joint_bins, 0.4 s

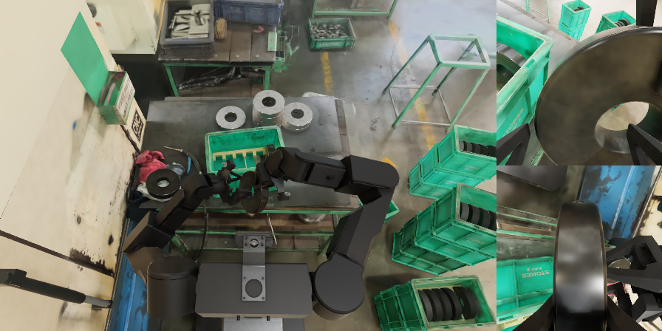R joints -85 29 69 -118 53 70 -65, 344 -23 341, -12 45 -88, -28 84 47, 31. L joints 32 -30 -32 122 71 1 -67, 368 34 291, 27 -83 -48, -86 -43 26, 84. Camera -116 11 1245, 51 1 -86, 1 -100 0

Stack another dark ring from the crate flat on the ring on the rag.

129 129 127 128 128 127 128 0 129 133 123 124 123 128 130 215
